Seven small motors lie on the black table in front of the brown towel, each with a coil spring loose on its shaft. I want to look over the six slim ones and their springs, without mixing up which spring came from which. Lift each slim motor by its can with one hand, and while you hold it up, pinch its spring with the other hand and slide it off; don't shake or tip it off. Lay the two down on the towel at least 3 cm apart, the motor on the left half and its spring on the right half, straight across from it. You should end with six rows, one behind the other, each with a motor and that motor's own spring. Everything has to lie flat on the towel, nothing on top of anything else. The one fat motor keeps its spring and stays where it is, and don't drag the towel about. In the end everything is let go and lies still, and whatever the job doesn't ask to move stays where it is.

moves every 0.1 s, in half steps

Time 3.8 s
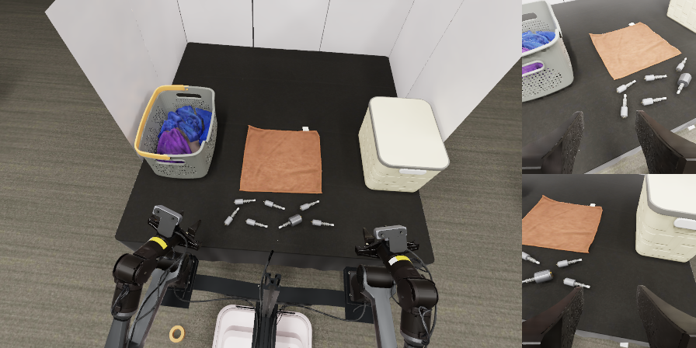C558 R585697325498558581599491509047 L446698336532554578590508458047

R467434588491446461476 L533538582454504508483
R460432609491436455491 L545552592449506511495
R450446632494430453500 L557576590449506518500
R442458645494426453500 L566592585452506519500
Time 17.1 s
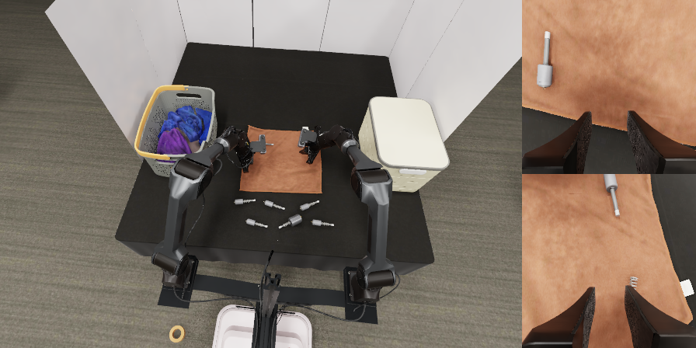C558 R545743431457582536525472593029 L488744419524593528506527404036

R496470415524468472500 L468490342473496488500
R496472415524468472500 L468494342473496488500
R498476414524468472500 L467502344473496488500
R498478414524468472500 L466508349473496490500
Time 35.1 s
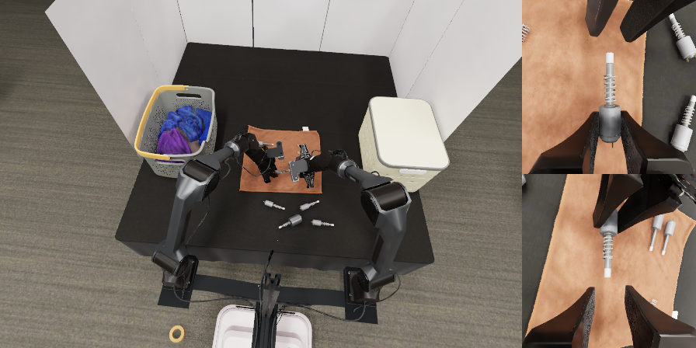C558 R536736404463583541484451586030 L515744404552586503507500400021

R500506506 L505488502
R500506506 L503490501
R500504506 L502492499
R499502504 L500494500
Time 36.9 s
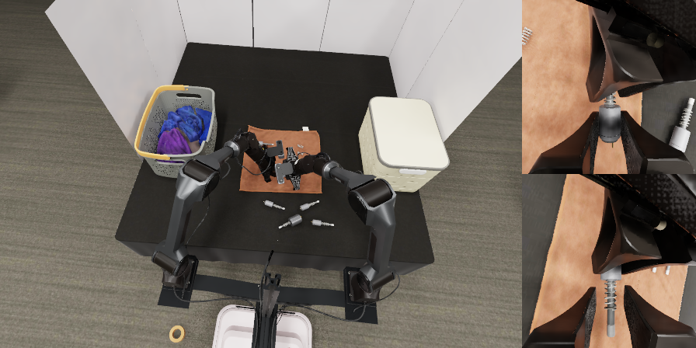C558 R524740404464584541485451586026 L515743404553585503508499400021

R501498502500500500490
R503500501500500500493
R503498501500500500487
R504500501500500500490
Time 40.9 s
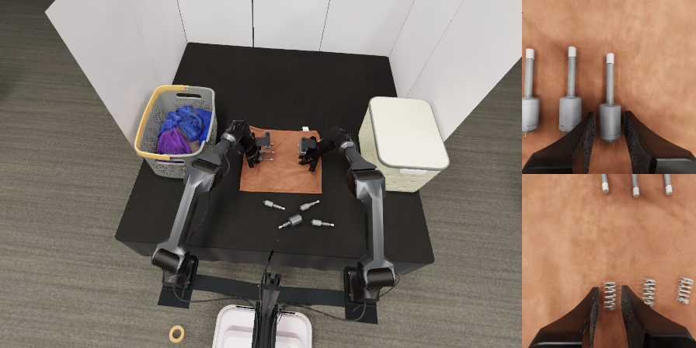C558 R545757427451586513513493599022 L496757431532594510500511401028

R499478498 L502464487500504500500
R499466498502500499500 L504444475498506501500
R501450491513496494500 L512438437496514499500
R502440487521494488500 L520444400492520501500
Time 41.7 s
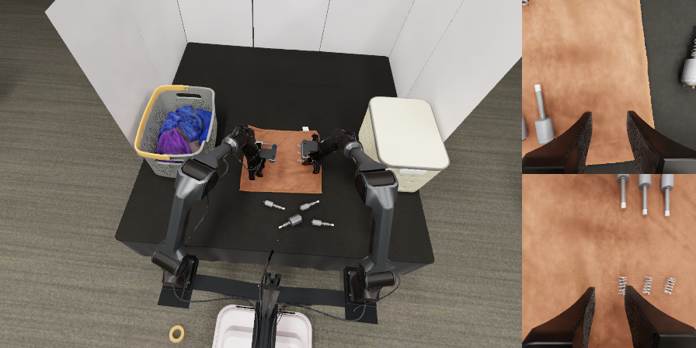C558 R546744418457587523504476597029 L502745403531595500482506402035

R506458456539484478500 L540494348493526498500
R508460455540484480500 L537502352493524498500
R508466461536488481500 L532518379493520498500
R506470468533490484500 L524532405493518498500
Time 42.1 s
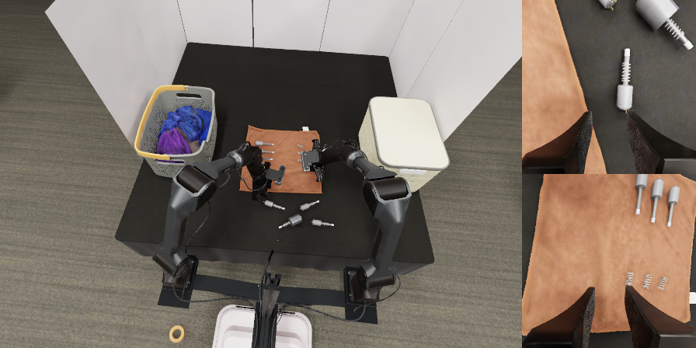C558 R547738409463586535493460591029 L507746381530595492469502405035

R504476480526492489500 L514534444495510498500
R502482489520494491500 L507532472497504497500
R499486498514496493500 L504518488
R498488505509498497500 L503512490
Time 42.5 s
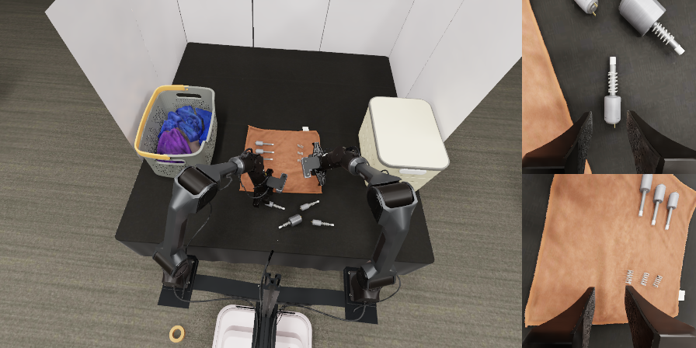C558 R548736406465585540488454588029 L509749378532594492466503406035

R498490507508500497500 L500510487
R498490507506500498500 L497510486
R498490507506500498500 L497510486
R499492504 L500510487
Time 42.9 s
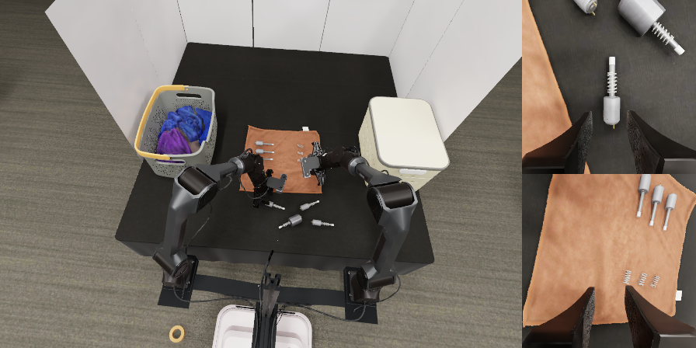C558 R548736407466584541488452587029 L509749377532594491466503406035

R499494504 L500508489
L500506494
L501504496
hold
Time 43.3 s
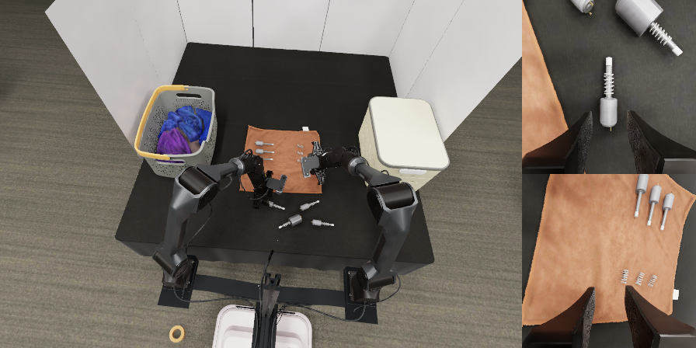C558 R548735407466584542488452587029 L509750376532594490466502406035

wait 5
L503514501
L503528503
L503538503
L501540504
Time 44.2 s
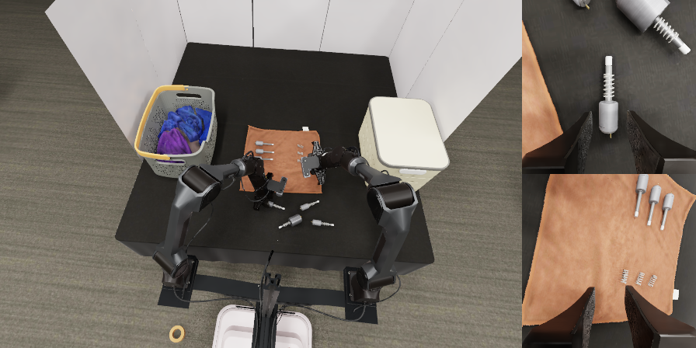C558 R548735407466584542488452587029 L509754376531594489466501406035

L501530502
L501522502
L501510502
L501504502
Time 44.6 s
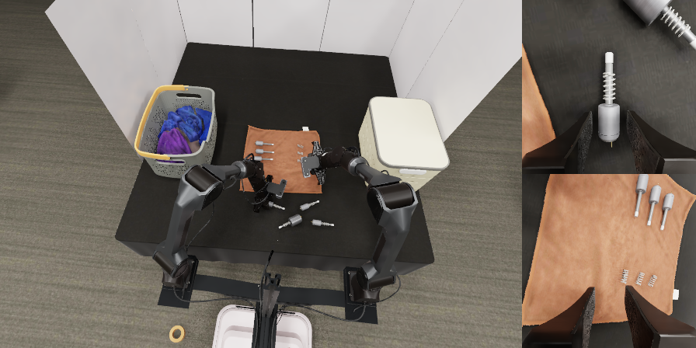C558 R548735407466584542488452587029 L509758376532594489466501406035

L501502502502500499495
L501500502500500500495
L501500502500500500491
L501500502500500500493
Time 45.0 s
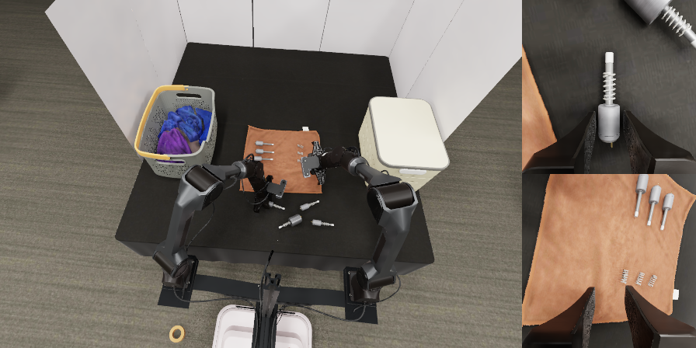C558 R548735407466584542488452587029 L509759376532594490466501406027

L501500502502500499485
L501498502502500499488
L501490502500500500492
L501480502500500500492
L501454504499496498492
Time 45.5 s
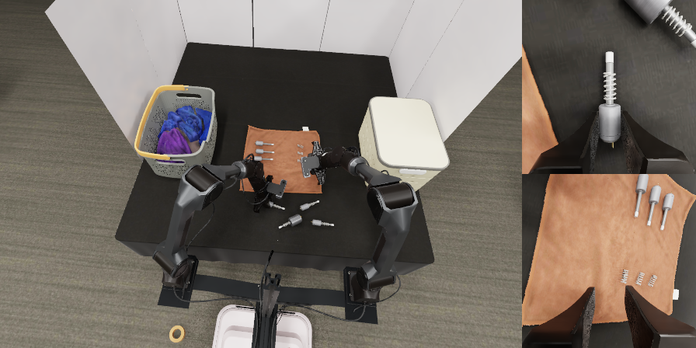C558 R548735407466584542488452587029 L509759376532594490466501406021

L503430508501492496490
L509412539498478488490
L514406571495464480490
R495500498 L517424604494456477490
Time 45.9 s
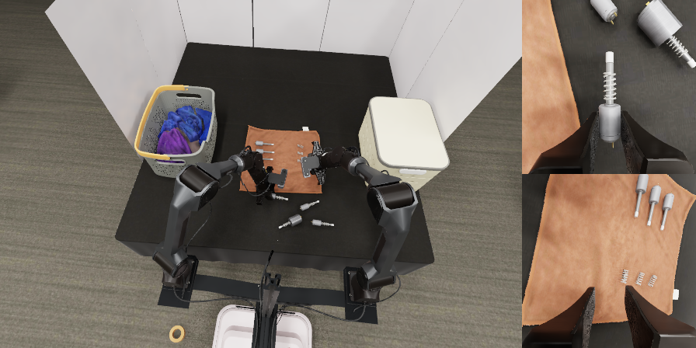C558 R548735407466584542488452587029 L511747383539592493477502403021

R490500495500498500500 L521442620493450475490
R478500491500496500500 L520466607492456477490
R466498488502492499500 L518484589489462481490
R457502487502492499500 L512492559491474486490
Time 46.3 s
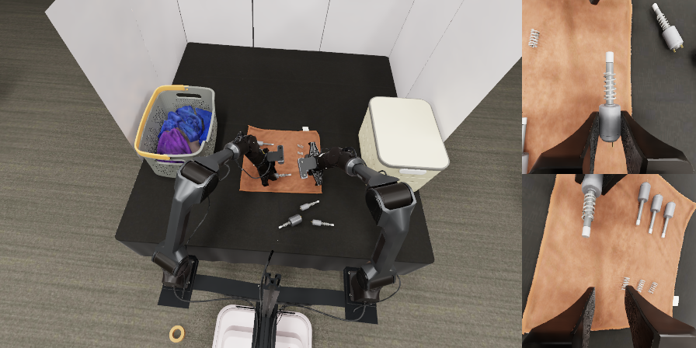C558 R544735406465584541485452586029 L514743401550587502501502400021

R456504490500494500500 L508492542492482490490
R462506494 L505490520495490493490
R468510499 L501490510497494497490
R478512499 L501488504
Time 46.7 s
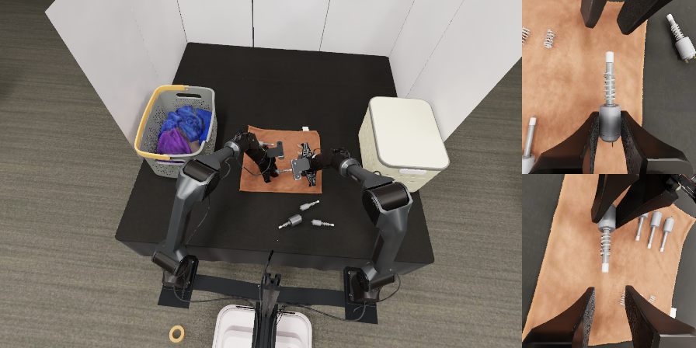C558 R537735404464584541483451586029 L515744404552585503506500400021

R485514501 L499490503
R494512500 L499490503
R496510501 L499490503
R499510503 L499490503
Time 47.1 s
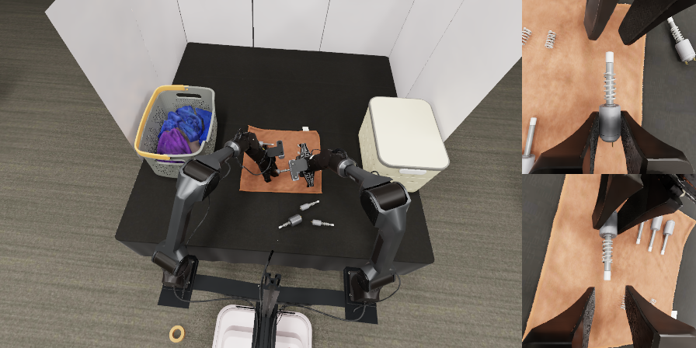C558 R536735404464584541484451586029 L515743404552585503507499400021

R501510502 L500492500
R501510502 L498496501
R501510502
R501508502
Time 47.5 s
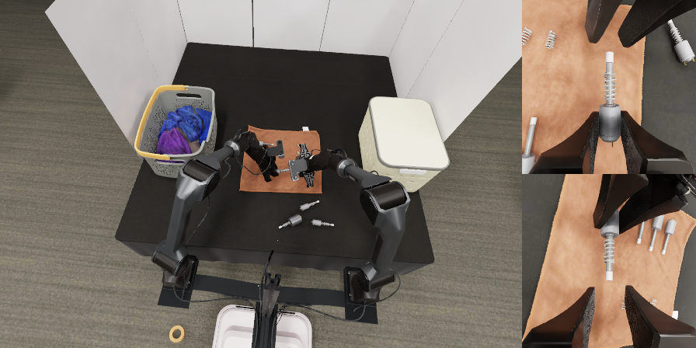C558 R536736404464584541484451586029 L515743404552585503507499400021

hold
hold
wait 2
R478506499501500502500
R456512501
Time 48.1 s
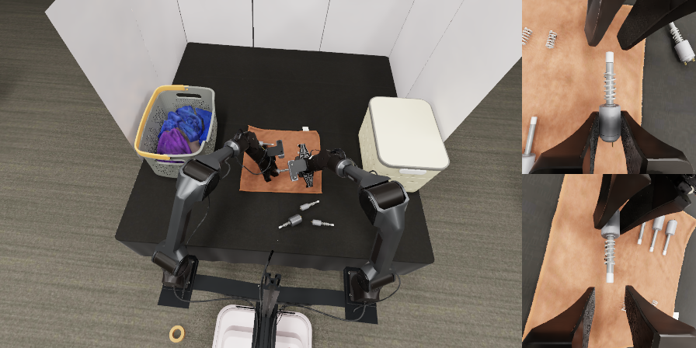C558 R534737405464584541484451586030 L515743404552585503507499400021

R442516499501502504500
R439516496
R454510497
R470506498
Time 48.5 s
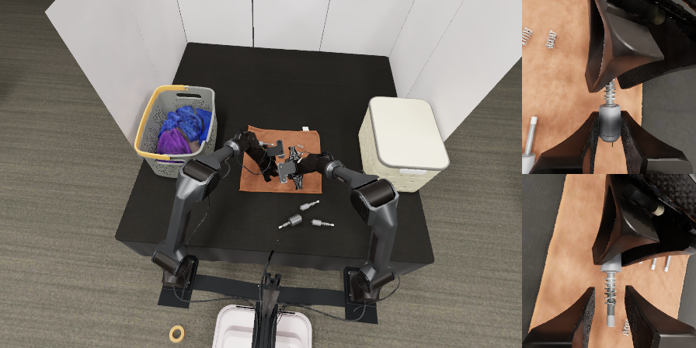C558 R525740404463583541484451586030 L515743404552585503507499400021

R485502501500502500494
R496500501500502500494
R501498502500502500490
R500498500500502500493
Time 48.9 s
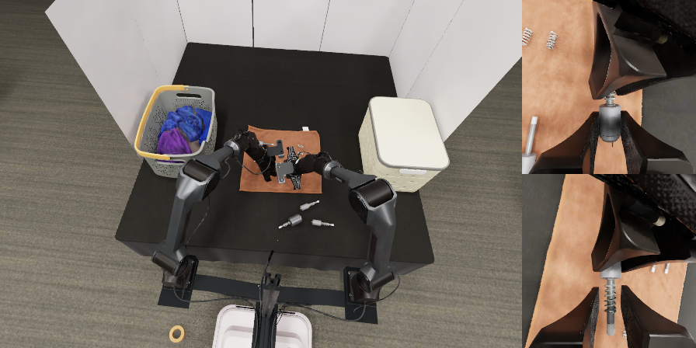C558 R524740404464584541485451586019 L515743404552585503507499400021

R502498499500500500487
R502498499500500500490
R506498500
R511496500
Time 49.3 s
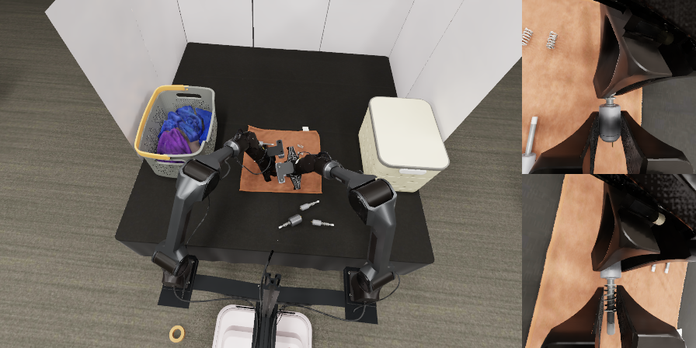C558 R525740404464584541485451586011 L515743404552585503507499400021

R523494500
R534492501
R551488501501502502505
R561488500
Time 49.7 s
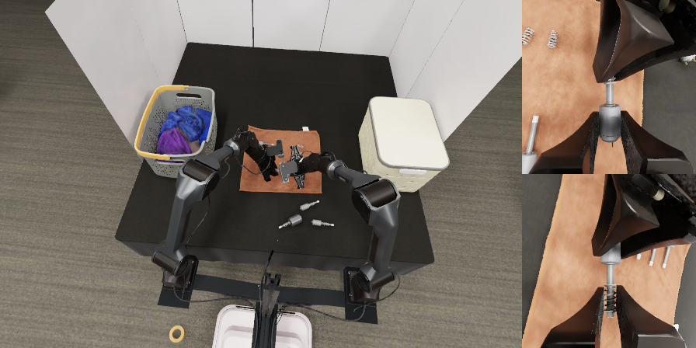C558 R529739405464583542484450585011 L515743404552585503508499400021

R566486500
R563486499
R557498506486506507500 L489504504499502503490
R551510514472510512500 L477508508500502506490
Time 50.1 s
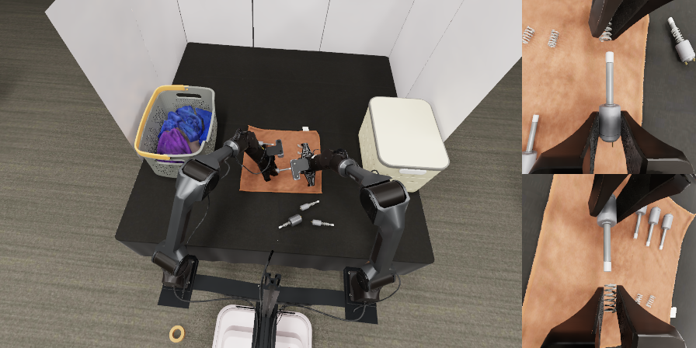C558 R539737408463583542487450586011 L514743404552585502508498400021

R539528527460516520500 L454516531500506513490
R526548533453520523500 L432526555503508520490
R517560530449522524500 L421536570504508524490
R509562526449522524500 L419550571504508528490
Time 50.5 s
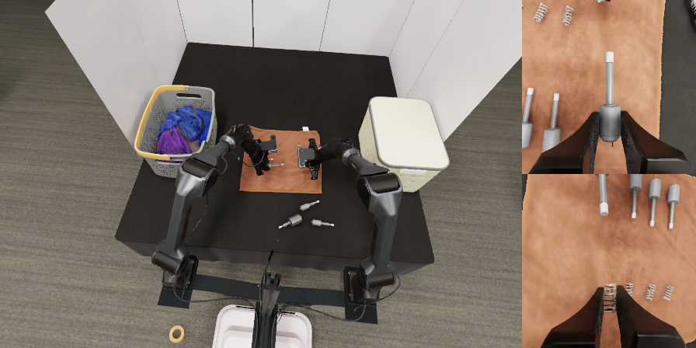C558 R544745415458587528501470595011 L505745413545589503504501400021

R503556516455520522500 L431556558501508527490
R501550508460518520500 L443558549500508523490
R500542500472512516500 L462558530500506517490
R498536494481506511500 L478558516500504513490
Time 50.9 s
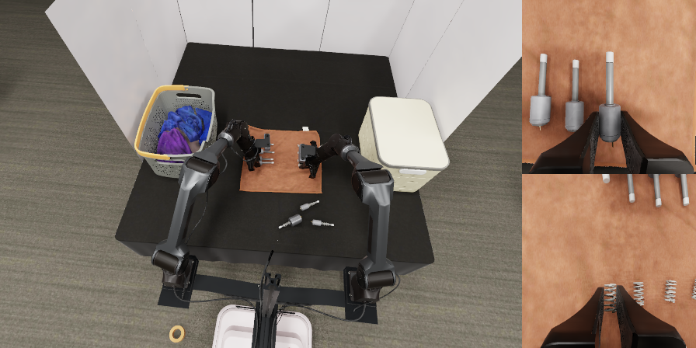C558 R544753418454587517511487598011 L497751420536593502501502400021

R497526492488502508500 L489548506500502506490
R497518492492502507500 L496536506
R499508492493500505500 L498524505
R500500494 L498520507
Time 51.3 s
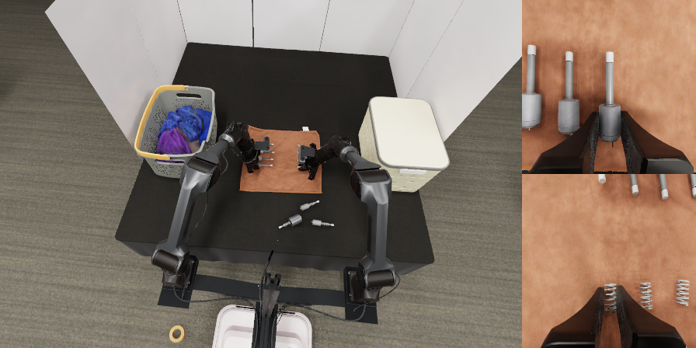C558 R544757418452587515513491599011 L496755420534594500500500400021

R500498494 L499518504
R501498491 L499518504
R501500491 L499518504
R501500491 L499516504
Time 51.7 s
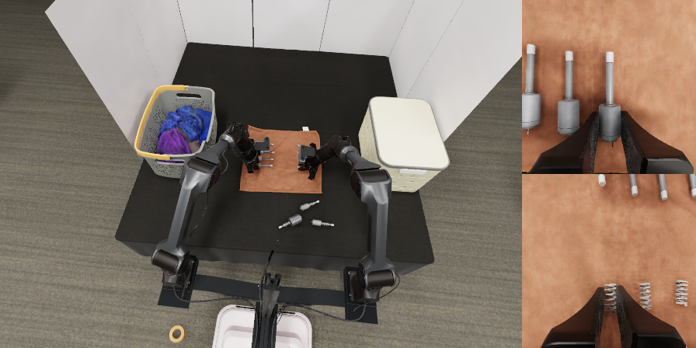C558 R544757418452586514513491599011 L496756420534594500500500400021

R501500491 L499514503
R501500496 L499508503
L498504501
hold
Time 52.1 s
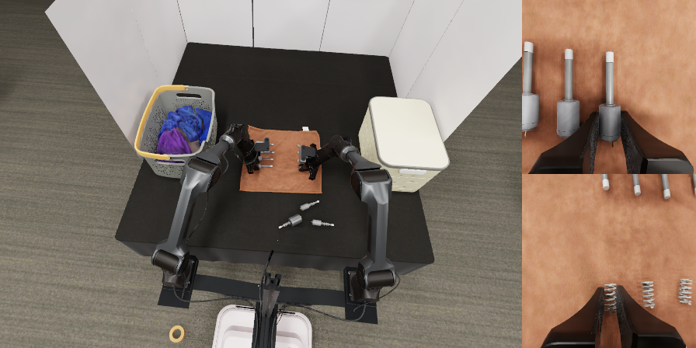C558 R544757417451586513513493599011 L496758420533594501500501400021

hold
hold
R500500500502500499514 L500500500501502502514
R500500500502500499510 L500498500500502500508
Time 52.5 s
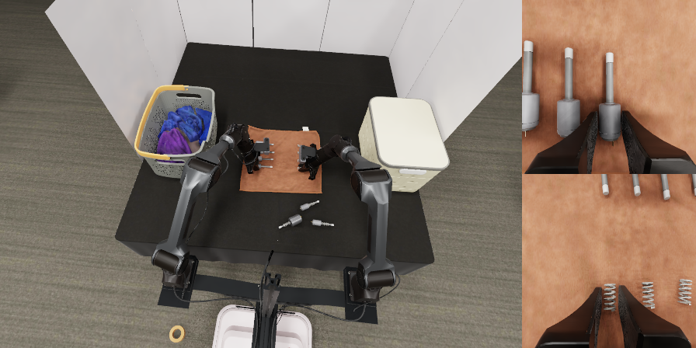C558 R544757417451586513513493599019 L495758420533594501500501400027

R499492498500500500505 L500490500
R499484498 L502482499
R502462499507500495500 L510462492498496501500
R505440502513500494500 L518444485500494500500
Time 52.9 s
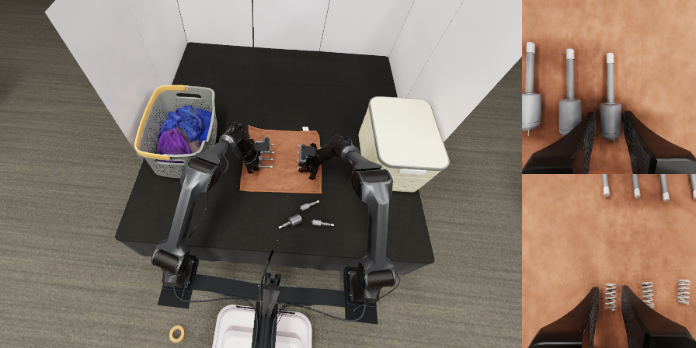C558 R544755416451586514513492599022 L496756421533594502500502400028

R527422529524500485500 L546436456500486500500
R546418554536500477500 L570436433500482500500
R566426581545500470508 L593450408498478501507
R580432601550500466508 L606460402499474498507
